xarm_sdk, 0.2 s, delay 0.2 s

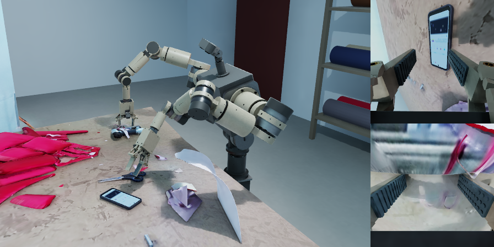R 525 -509 5, 1 -19 -98, 100 6 0, 74. L 639 272 106, 59 39 -70, -59 -39 -71, 49. Base. Head -8 58. Camera 872 1625 808, -30 -89 -34, -95 32 0
right.set_servo_cartesian([524.5, -509.4, 5.1, 179.9, 11.1, 93.6])
right.set_gripper_position(827)
left.set_servo_cartesian([638.6, 272.3, 105.5, -134.7, 0.0, -56.4])
left.set_gripper_position(551)
base.move(0.0, 0.0, 0.0)
head.move(-7.9, 57.9)

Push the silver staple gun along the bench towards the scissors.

right.set_servo_cartesian([521.7, -485.5, 5.0, 179.9, 10.7, 92.5])
right.set_gripper_position(811)
left.set_servo_cartesian([638.5, 272.5, 105.6, -134.8, 0.1, -56.3])
head.move(-7.8, 58.0)
